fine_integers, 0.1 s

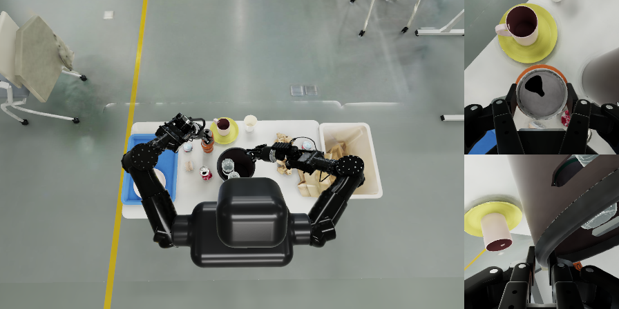R 372 -51 246, 30 70 -64, -70 62 36, 16. L 455 156 277, 25 -29 -92, -73 -68 1, 58. Camera 11 32 1375, 29 0 -96, -1 -100 0
37179,-5121,24604,-8150,22845,8302,1562,45504,15627,27750,26859,-11676,5274,5815

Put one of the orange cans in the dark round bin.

37183,-5115,24613,-8146,22849,8287,1136,42823,12561,33375,26069,-12743,5661,5184
